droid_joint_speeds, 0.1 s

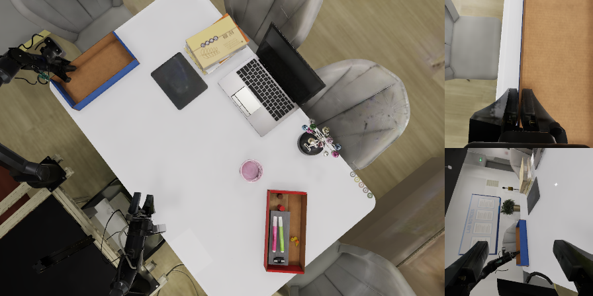R joints 42 84 -20 1 -57 84, 269 -39 158, 73 67 -14, -1 -19 -98, 85. L joints 48 120 -80 -27 46 64, 333 572 40, 42 0 -91, -1 -100 0, 2. Camera 533 -142 1063, 6 7 -100, 77 -64 0

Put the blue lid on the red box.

[0.00, 0.00, 0.00, 0.00, 0.00, 0.00, 0.05, -0.31, -0.42, 0.04, 0.13, 0.32, -0.43, 1.00]
